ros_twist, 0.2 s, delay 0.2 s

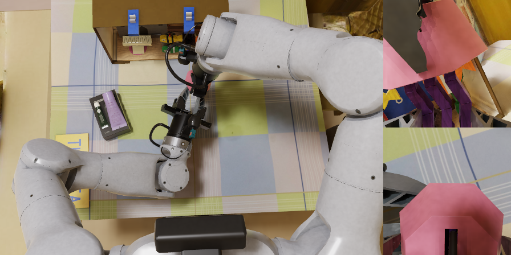R 426 -26 172, 5 15 -99, 94 -33 0, 65. L 422 -12 117, 95 -31 -4, -29 -85 -44, 30. Camera 91 11 1116, 22 -1 -98, -5 -100 0

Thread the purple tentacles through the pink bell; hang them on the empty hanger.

right_twist: {linear: {x: 0.004, y: 0.002, z: -0.011}, angular: {x: 0.00, y: 0.00, z: 0.00}}
right_gripper: {position: 0.055}
left_twist: {linear: {x: 0.000, y: 0.000, z: 0.000}, angular: {x: 0.00, y: 0.00, z: 0.00}}
left_gripper: {position: 0.000}
